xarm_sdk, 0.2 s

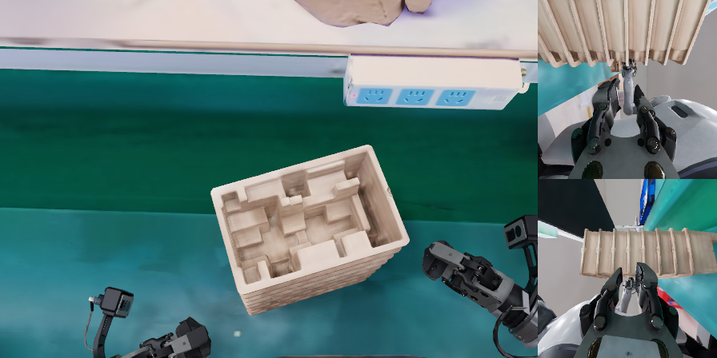R 355 -218 278, 58 82 0, 0 0 -100, 21. L 222 124 279, 46 -89 0, -1 0 100, 22. Camera 190 25 1034, 34 1 -94, 3 -100 0
right.set_servo_cartesian([354.7, -217.7, 277.9, -90.0, -0.2, -35.1])
right.set_gripper_position(151)
left.set_servo_cartesian([222.1, 124.0, 278.6, 89.9, -0.5, 27.5])
left.set_gripper_position(153)

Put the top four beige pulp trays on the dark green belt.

right.set_servo_cartesian([347.6, -204.0, 278.0, -89.9, 0.0, -35.1])
right.set_gripper_position(147)
left.set_servo_cartesian([229.3, 111.3, 278.9, 90.0, -0.5, 27.6])
left.set_gripper_position(148)
